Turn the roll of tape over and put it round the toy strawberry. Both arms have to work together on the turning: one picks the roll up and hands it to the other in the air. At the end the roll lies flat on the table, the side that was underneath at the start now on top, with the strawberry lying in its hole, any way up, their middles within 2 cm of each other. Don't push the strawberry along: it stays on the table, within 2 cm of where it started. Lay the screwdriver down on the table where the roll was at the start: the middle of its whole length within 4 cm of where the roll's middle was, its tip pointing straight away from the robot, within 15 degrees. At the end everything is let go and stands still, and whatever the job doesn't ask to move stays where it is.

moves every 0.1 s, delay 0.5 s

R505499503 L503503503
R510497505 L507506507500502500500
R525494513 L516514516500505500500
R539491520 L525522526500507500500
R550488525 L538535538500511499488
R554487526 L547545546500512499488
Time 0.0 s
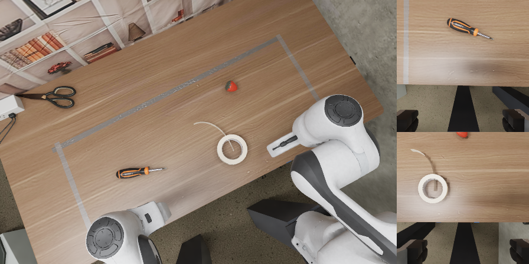C578 R571708286501600499589500545078e622622184 L458709227500600496589502546078e511622127

R544489519 L553553552500514499500
R533492514498499498500 L555556555499514499505
R519496507497498498500 L556557556499514498500
R510499503497498498500 L555556559498514498500
R506501501497498498500 L555555561498514497500
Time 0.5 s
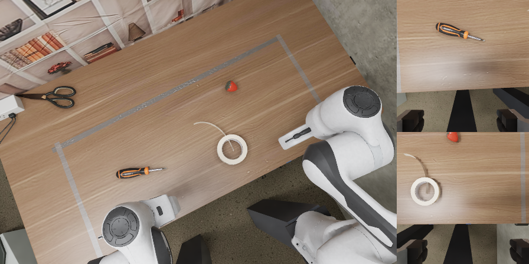C578 R582705293499600501590500544078e622622184 L467715235499600498593502536060e507620133

R505502500497498498500 L555556563499514497500
R505502500497499497500 L555557563499515498500
R505502500497499497500 L554558563499515499500
R504501501498499498500 L554558563499515499500
R503501502 L554557562499514498500
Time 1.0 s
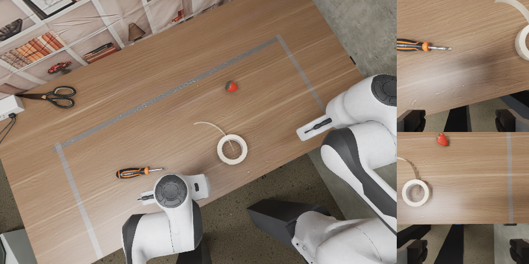C578 R589702297499600501590501544078e622622184 L488732253498600500599502516065e500616156

R502501502 L548552556499512498500
L542547550499510499500
L530537539499507499500
L521528530500505499500
L510519519
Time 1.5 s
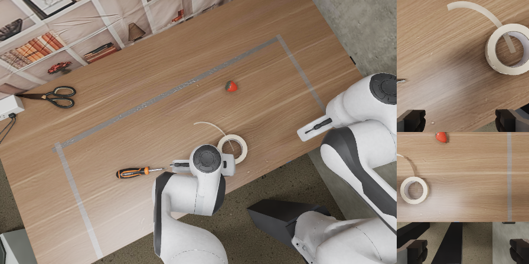C578 R590703297501600499589500545078e622622184 L508749273499600501600501495065e496621185

L504512512
L501508507
L500506505
L500506504
L500506503
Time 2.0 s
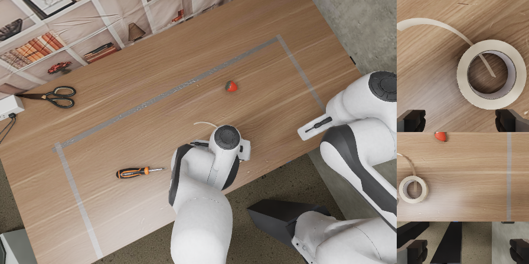C578 R591703297501600499589500545078e621621185 L520760285500600500599499484065e496629203

L500506502
L501505502
L501503501
hold
hold
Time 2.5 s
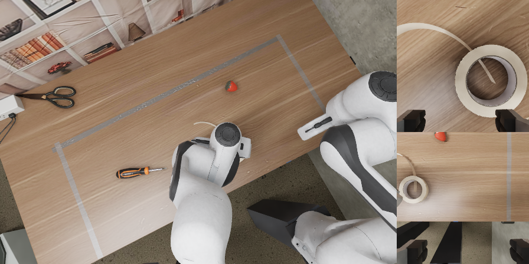C578 R591703297501600499589500545078e621621185 L520761287500600500599500484065e496631205

hold
hold
hold
L500503502
L500507504
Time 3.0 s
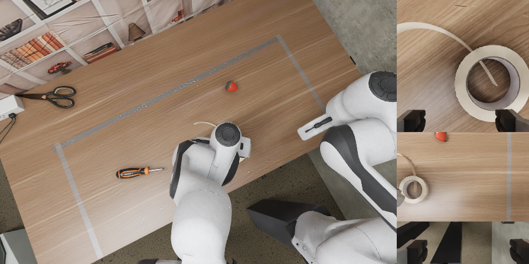C578 R591703297501600499589500545078e621621185 L520762287500600500599500484065e496632206

L502517509
L503526514
L504531515
L504534514
L503532510
L502528507
L501523505
L501519504
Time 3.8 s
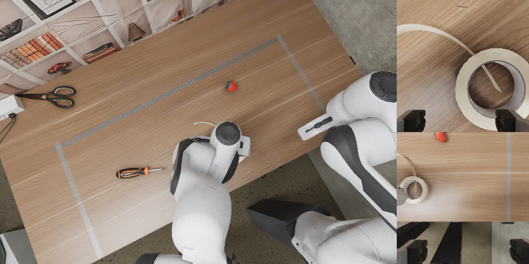C578 R591703297501600499589500545078e621621185 L520766290500600500599500484065e496635210

L501513503
L501509503
L501505503
L500502503
L500501502
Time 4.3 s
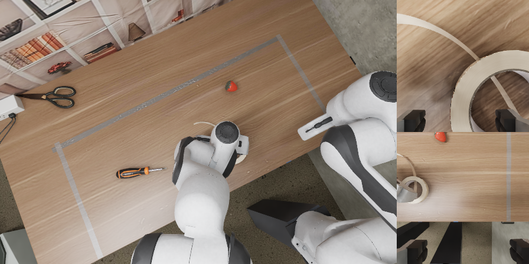C578 R591703297501600499589500545078e621621185 L521777291500600500599500484065e497641216

hold
hold
hold
L500501500500500500460
L500500500500500500460
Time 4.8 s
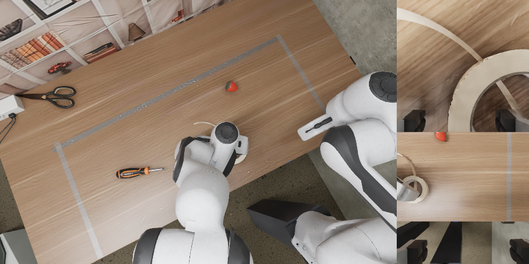C578 R591703297501600499589500545078e621621185 L521779292500600500599500484065e497643218

L500500500500500500460
L500500500500500500472
L500499500500500500479
L500499500500500500479
L500499500500500500479
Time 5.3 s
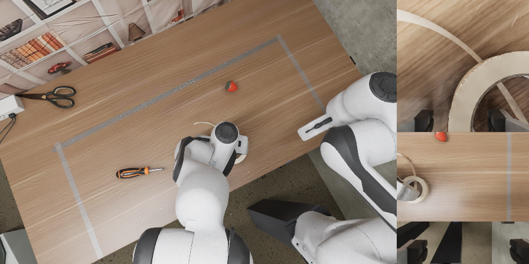C578 R591703297501600499589500545078e621621185 L521779292500600500599500484028e497643218

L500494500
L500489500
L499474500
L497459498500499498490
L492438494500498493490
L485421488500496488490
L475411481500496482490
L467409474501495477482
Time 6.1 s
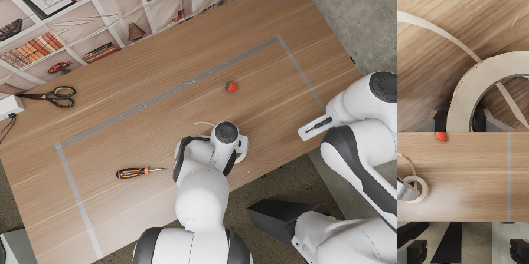C578 R591703297501600499589500545078e621621185 L521778293500600501599500484021e496641216

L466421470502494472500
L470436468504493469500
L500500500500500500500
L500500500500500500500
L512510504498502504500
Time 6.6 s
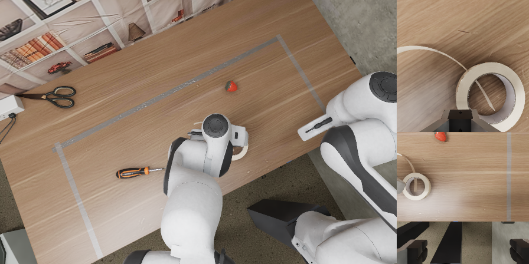C578 R591703297501600499589500545078e621621185 L517754296518598505598483492000e491633206

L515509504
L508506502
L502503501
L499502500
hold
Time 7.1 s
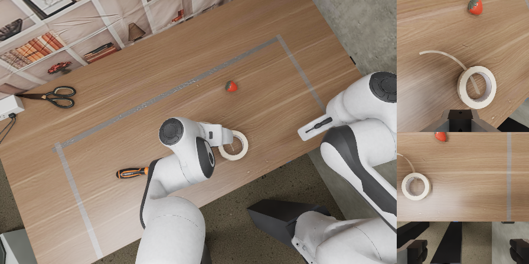C578 R591703297501600499589500545078e621621185 L510741294533594510594467498000e486625194

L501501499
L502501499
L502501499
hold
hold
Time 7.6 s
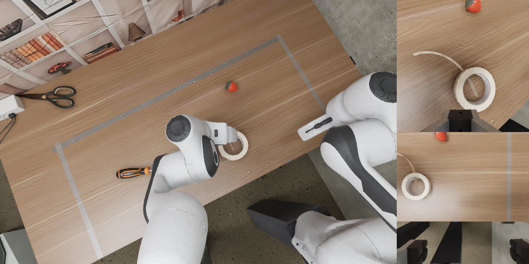C578 R591703297501600499589500545078e621621185 L511743295533594509595467498000e486626196

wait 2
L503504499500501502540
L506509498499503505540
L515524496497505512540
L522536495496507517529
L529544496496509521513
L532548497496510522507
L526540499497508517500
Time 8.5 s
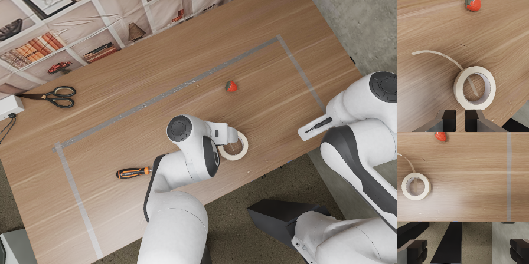C578 R591703297501600499589500545078e621621185 L512744294531595508595469496030e487627198

L518530502498505513500
L506516504499502507500
L498506505500500504500
L494500505
L494498503
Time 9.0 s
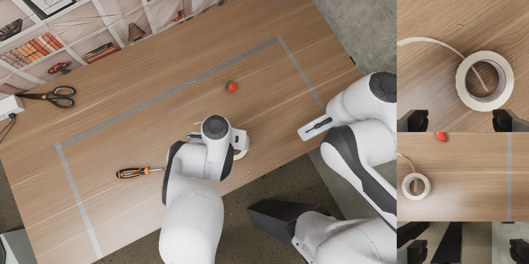C578 R591703297501600499589500545078e621621185 L522758291506600500599494485059e493631204

L497498502
L499498501
hold
hold
hold
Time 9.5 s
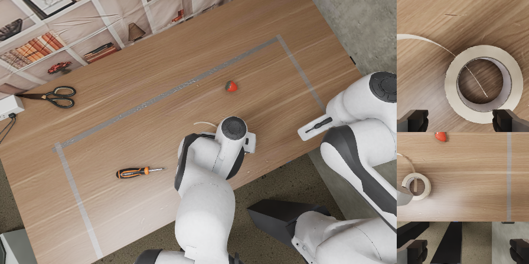C578 R591703297501600499589500545078e621621185 L524763291500600499599500483059e497634209

hold
hold
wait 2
L499503501
L498507503
L496517509
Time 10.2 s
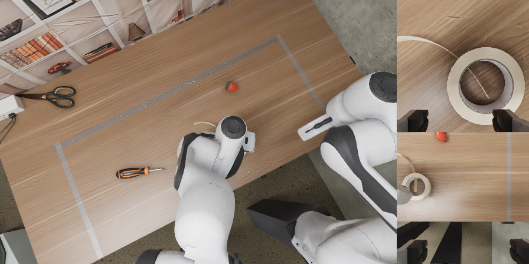C578 R591703297501600499589500545078e621621185 L524763292500600499599500484059e497634209

L495527514
L496533515
L498536514
L501534511
L503531509503500498500
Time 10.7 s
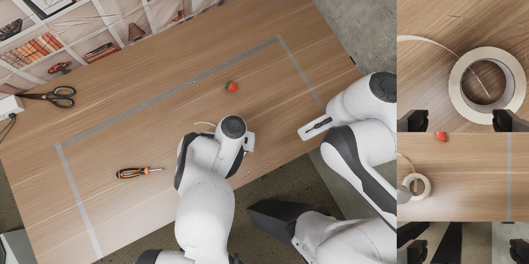C578 R591703297501600499589500545078e621621185 L523763292499600499599501483059e497635210

L504526508504500498500
L503522507504500498500
L503516506503500498500
L503511506503499498500
L503507506503499498500
